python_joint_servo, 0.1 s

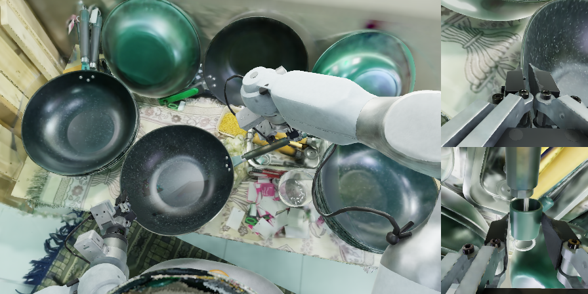R joints -127 -83 72 80 24 -33 -65, 551 -153 128, 17 -42 -89, 89 46 -5, 29. L joints 105 -37 -10 -137 -55 -22 -60, 303 306 79, 80 26 -54, 47 -84 29, 6. Camera 131 -7 939, 39 7 -92, 19 -98 0
right.servo_j([-2.215, -1.446, 1.248, 1.403, 0.425, -0.574, -1.131])
right.gripper.move(0.029)
left.servo_j([1.837, -0.652, -0.176, -2.389, -0.963, -0.382, -1.042])
left.gripper.move(0.006)

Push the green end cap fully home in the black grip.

right.servo_j([-2.207, -1.407, 1.277, 1.470, 0.400, -0.628, -1.089])
right.gripper.move(0.010)
left.gripper.move(0.000)
